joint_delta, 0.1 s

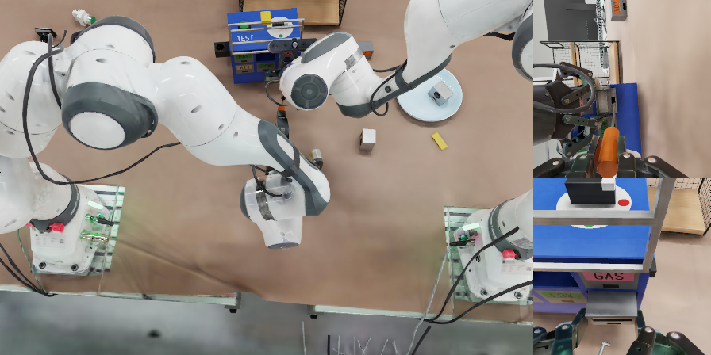R joints 32 31 28 -117 -91 140 122, 402 -1 78, 64 9 -76, 14 -99 0, 50. L joints -65 43 -26 -117 94 85 -64, 260 15 86, 98 6 -17, -17 2 -98, 17. Camera -250 19 1061, 34 2 -94, 6 -100 0

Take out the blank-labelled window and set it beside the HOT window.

R501488505482500496514485 L489509496514487486499483
